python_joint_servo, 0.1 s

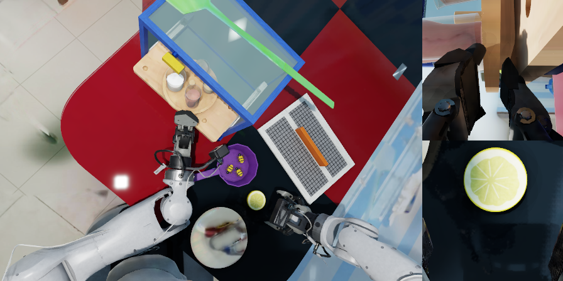R joints -67 23 13 -121 -52 -17 -11, 173 -366 76, 24 48 -85, 89 -46 0, 92. L joints 68 -94 -21 -72 169 10 -60, 440 -91 144, 99 -11 0, 0 -1 -100, 10. Camera 297 3 846, 10 -22 -97, -2 -97 22
right.servo_j([-1.166, 0.408, 0.225, -2.109, -0.908, -0.301, -0.186])
right.gripper.move(0.092)
left.servo_j([1.180, -1.642, -0.366, -1.262, 2.946, 0.180, -1.050])
left.gripper.move(0.010)

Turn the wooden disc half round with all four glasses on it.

left.servo_j([1.180, -1.639, -0.361, -1.272, 2.946, 0.174, -1.045])
left.gripper.move(0.022)
